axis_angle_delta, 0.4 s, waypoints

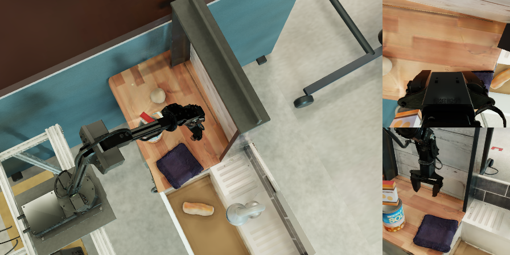R 352 29 184, 0 2 -100, 13 -99 -2, 48. Camera 222 -214 1353, 11 20 -97, 88 -47 1

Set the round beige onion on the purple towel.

position: -3.2 14.7 -0.2; rotation: 0.00 -0.05 1.00 19.9; gripper: 4.9
